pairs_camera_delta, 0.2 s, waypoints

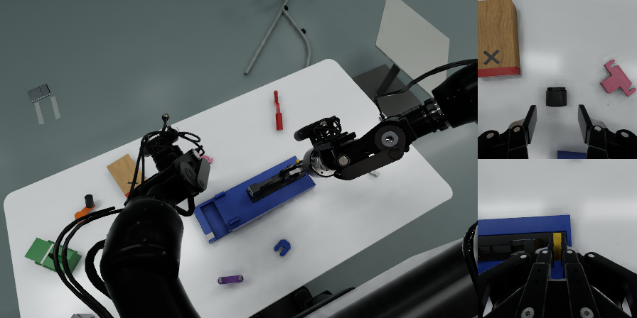R 167 20 871, -17 10 98, 90 -39 19, 10. L -168 59 849, -19 17 97, 84 -49 25, 54. Camera 847, 0 -45 -89

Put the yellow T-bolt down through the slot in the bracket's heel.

R: position x=+2 y=+1 z=+1 grip=+14 | L: position x=+0 y=+0 z=+0 grip=+1
